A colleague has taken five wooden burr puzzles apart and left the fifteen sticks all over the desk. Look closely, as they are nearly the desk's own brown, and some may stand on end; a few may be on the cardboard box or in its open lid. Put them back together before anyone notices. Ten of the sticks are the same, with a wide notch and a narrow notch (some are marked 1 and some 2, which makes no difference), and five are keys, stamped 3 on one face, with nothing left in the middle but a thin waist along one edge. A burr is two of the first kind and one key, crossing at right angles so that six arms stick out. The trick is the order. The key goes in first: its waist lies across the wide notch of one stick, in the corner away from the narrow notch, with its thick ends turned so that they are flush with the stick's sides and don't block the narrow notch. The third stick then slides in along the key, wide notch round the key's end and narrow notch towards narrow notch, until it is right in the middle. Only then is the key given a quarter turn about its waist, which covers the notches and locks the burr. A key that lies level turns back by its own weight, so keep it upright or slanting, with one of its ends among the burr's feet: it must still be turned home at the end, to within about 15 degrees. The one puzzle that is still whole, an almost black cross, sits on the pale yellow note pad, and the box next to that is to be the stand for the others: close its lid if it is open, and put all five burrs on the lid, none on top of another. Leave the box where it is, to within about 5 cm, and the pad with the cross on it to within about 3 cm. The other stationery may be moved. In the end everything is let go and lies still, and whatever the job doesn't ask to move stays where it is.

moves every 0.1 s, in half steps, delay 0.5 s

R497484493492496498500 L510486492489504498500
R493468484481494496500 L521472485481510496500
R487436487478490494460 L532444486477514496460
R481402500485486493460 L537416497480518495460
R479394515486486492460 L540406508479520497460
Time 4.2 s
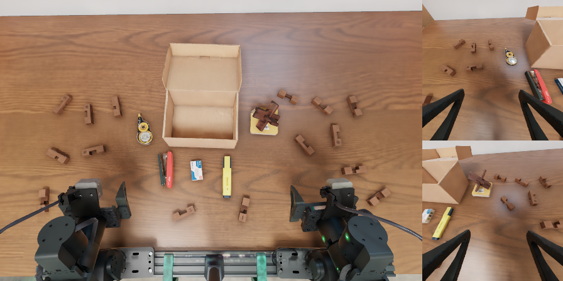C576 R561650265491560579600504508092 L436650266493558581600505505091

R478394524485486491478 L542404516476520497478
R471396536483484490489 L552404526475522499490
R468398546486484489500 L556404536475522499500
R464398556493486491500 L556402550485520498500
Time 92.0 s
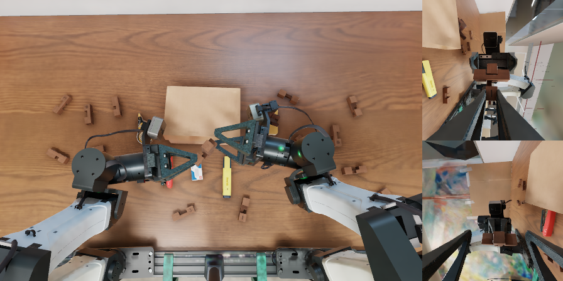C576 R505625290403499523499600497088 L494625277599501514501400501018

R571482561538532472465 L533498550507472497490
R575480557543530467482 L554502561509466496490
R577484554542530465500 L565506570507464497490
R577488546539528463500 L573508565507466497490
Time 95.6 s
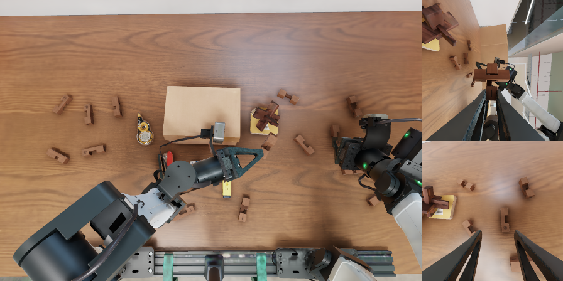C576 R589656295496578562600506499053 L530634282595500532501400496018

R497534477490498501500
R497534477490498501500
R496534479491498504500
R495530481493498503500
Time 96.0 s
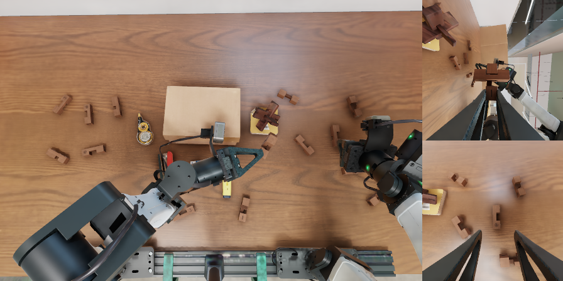C576 R592657294500580560600500500053 L530634282595500532501400496018

R494524482493498503500
R493518484
R492518486
R494516487
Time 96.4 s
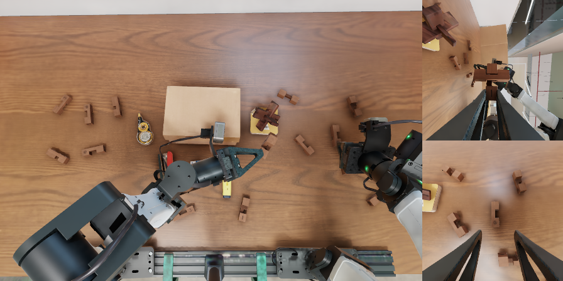C576 R592660293500582558600499501053 L530634282595500532501400496018

R492516486
R494514487
R493510491
R495504497
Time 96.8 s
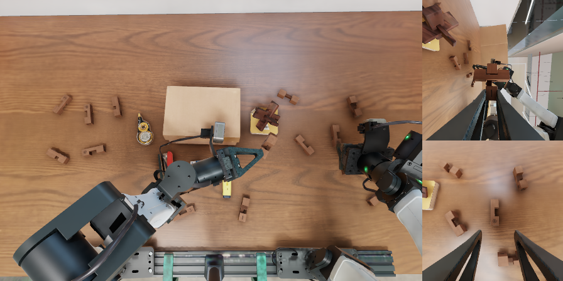C576 R592661292500582557600499501053 L530634282595500532501400496018

R496502500
hold
hold
hold
hold
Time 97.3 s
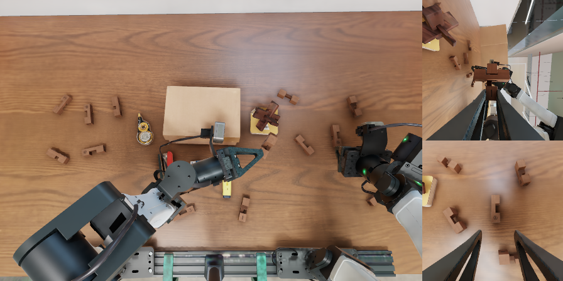C576 R592663290500583555600500501053 L530634282595500532501400496018

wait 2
R492522505
R486540508496500502500
R482550503492500505500
R485542510493500503500
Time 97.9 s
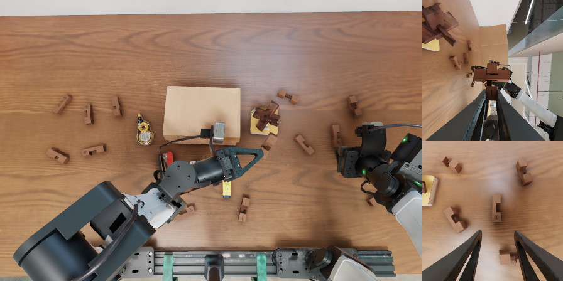C576 R592663290499583555600500502053 L530634282595500532501400496018

R492528516
R499522518
R501516514
R506506518502504497500
R509498520503504495500
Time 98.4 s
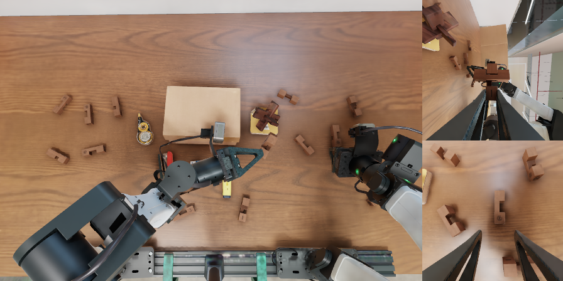C576 R590670291497584554600502503053 L530634282595500532501400496018

R511498521503504495500
R513496522503504495500
R514496523502504497500
R512496519
